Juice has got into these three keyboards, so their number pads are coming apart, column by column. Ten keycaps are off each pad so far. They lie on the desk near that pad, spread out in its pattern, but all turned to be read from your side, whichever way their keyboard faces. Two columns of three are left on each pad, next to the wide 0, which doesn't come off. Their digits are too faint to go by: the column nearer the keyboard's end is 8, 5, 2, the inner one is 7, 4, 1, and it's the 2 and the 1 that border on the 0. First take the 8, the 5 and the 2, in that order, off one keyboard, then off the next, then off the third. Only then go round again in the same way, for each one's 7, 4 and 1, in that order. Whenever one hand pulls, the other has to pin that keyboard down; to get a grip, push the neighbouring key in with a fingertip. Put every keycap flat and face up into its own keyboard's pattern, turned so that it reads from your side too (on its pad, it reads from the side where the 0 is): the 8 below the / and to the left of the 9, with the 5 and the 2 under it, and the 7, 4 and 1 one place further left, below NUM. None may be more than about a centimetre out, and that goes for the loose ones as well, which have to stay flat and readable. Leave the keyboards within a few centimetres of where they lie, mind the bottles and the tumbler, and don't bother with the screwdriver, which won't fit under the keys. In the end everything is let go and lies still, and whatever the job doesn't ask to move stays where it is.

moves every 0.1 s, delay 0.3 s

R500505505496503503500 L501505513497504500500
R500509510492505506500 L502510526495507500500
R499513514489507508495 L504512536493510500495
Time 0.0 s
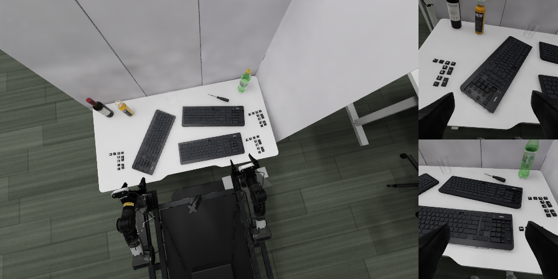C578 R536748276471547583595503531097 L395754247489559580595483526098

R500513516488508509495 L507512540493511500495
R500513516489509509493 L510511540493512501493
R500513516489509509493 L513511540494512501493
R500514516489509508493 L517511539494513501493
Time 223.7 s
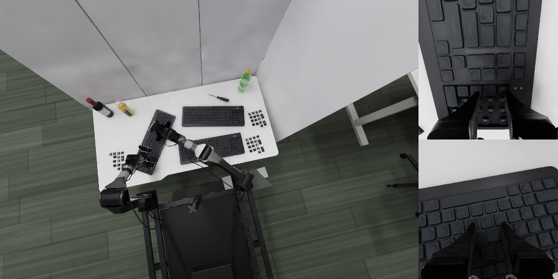C578 R410801328448579532552499585030 L395800276498600502594503467031

R501513495
R501513495
R501513495
R501513495
R501513495 L500501500
R501513495 L500503500
R501513495 L500505500
R501513495 L500506500
R501513495 L500506500
R501513495 L500506500
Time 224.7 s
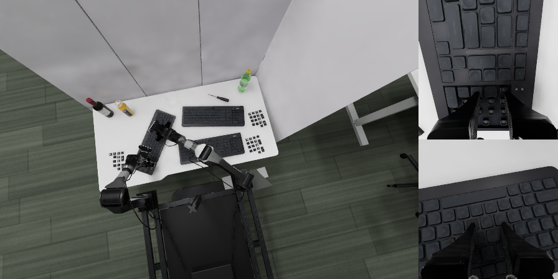C578 R410801328448579532552500585030 L395801276498600502594503467031

R501513495 L500505500
R501513495 L500505499
R501513495 L500505498
R501513495 L500506497
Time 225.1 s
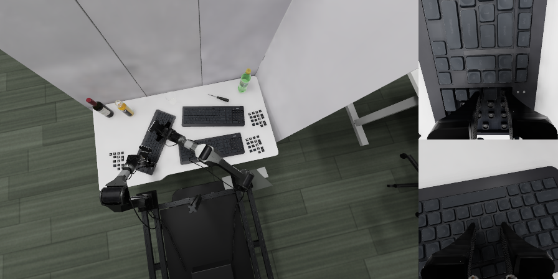C578 R410801328448579532552500585030 L395803276498600502594503467031

R501513495 L500506498
R501513495 L500506498
R501513495 L500506498
R501513495 L500506498
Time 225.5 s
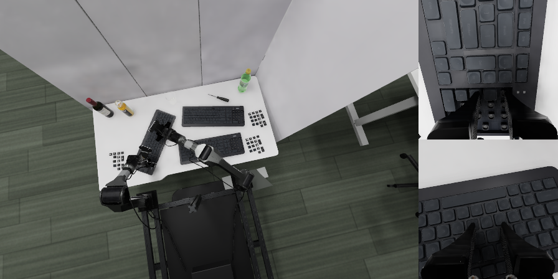C578 R410801328448579532552500585030 L395803276498600503594503467031

R501513495 L500506498500499500495
R501513495 L500505498500499500495
R501513495 L500506498500500500493
R501513495 L500506498500500500493
R501513495 L499506498499500500493
R501513495 L499506498499500500493
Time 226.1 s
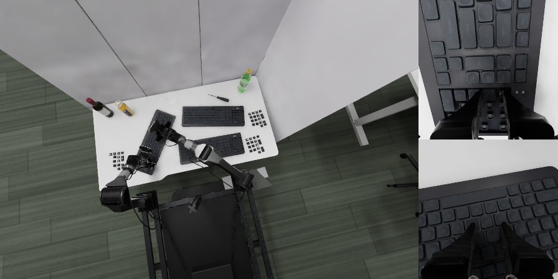C578 R410801328448579532552500585030 L395803276498600503594503467027

R501513495 L499506498499500500493
R501513495 L500506498499500500493
R501513495 L501506497499500499493
R501513495 L501504497499500499494
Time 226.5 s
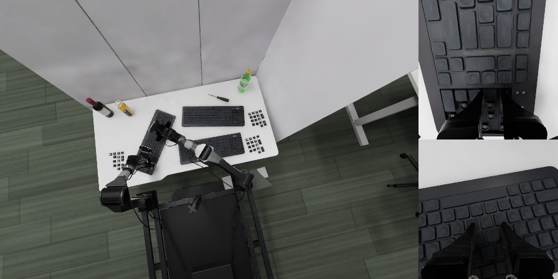C578 R410801328448579532552500585030 L395803276497600503594504467019

R501513495 L501503496498500499495
R501513495 L502503496498500499495
R501513495 L502503496498500499495
R501513495 L501496499500500500506
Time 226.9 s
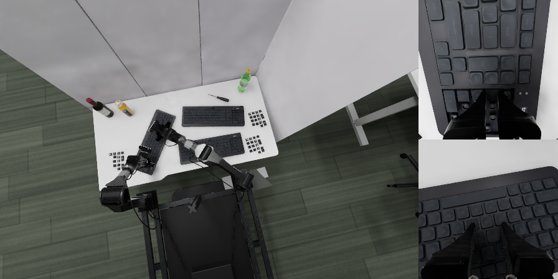C578 R410801328448579532552500585030 L394803277497600504594504467013

R501513495 L499488501502500500500
R501513495 L500485500504500500500
R501513495 L500482500505501500500
R501513495 L500485501504500500500
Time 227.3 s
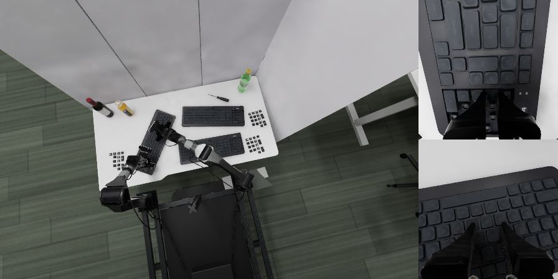C578 R410801328448579532552500585030 L394803277497600504594504467013

R501513495 L500490501
R501513495 L500494499
R501513495 L500495498
R501513495 L501495498
